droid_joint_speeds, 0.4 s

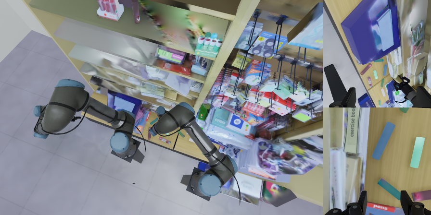R joints -27 -168 -88 -8 83 142, 439 205 230, 15 2 -99, -97 -18 -15, 54. L joints 16 -119 -109 -77 71 37, 100 740 586, 48 -42 -77, 81 -12 57, 88. Camera -68 -25 1875, 34 15 -93, 41 -91 0

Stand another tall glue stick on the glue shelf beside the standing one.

[-0.15, -0.61, 0.42, 0.15, -0.16, 0.64, 0.39, 0.00, 0.00, 0.00, 0.00, 0.00, 0.00, 0.00]
